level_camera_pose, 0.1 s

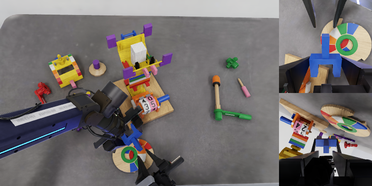R 27 611 151, -44 28 85, -74 42 -52, 29. L -8 631 214, 49 87 -2, -75 41 -53, 60. Camera 700, 2 86 51, 100 -2 0
R507653288456528585426542448029 L498658304549587498425541447060

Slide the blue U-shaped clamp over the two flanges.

R505654291455528585426542447028 L498658304549587498426541447018
